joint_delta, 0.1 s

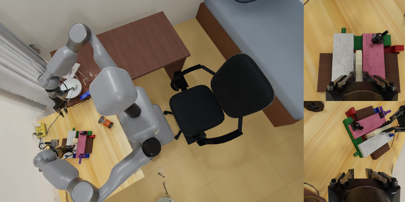R joints -81 -34 35 106 25 25 -37, 465 -269 133, 29 42 -86, 70 52 49, 27. L joints 134 77 -92 -73 -48 20 63, 507 -55 47, -11 -24 -97, -91 42 0, 14. Camera -7 210 1188, -13 -28 -95, -90 43 0

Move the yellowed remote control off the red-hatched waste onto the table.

R500500500500500500500499 L496500498501499500506497
